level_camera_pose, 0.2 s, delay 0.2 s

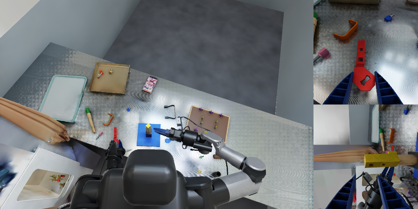R 14 980 297, -95 14 29, 15 99 1, 38. L -249 1155 271, -11 50 86, 99 1 12, 37. Camera 1193, 2 90 43, 100 -2 0
R504745324405514529515599501038 L438789318489550586599501512037

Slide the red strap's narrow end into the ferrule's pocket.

R504745324405513529514599501039 L438784317489549586599500513000
